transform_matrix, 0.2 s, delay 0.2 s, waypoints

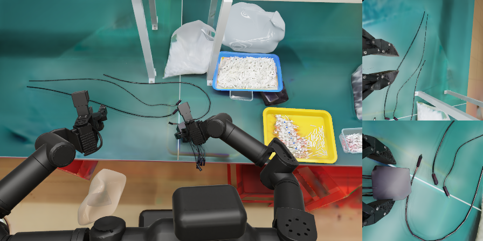R 466 18 29, 31 15 -94, 44 -90 -1, 79. L 461 377 287, 67 13 -73, 19 -98 0, 35. Camera 63 59 1277, 34 -1 -94, 2 -100 1
right matrix: 0.847 0.436 0.305 0.466 0.408 -0.900 0.153 0.018 0.341 -0.005 -0.940 0.029; gripper: 0.079
left matrix: 0.716 0.193 0.670 0.461 0.142 -0.981 0.131 0.377 0.683 0.001 -0.730 0.287; gripper: 0.035

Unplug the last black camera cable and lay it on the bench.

right matrix: 0.849 0.434 0.302 0.466 0.404 -0.901 0.158 0.018 0.341 -0.012 -0.940 0.029; gripper: 0.060
left matrix: 0.696 0.239 0.677 0.458 0.175 -0.971 0.163 0.388 0.696 0.005 -0.718 0.301; gripper: 0.036
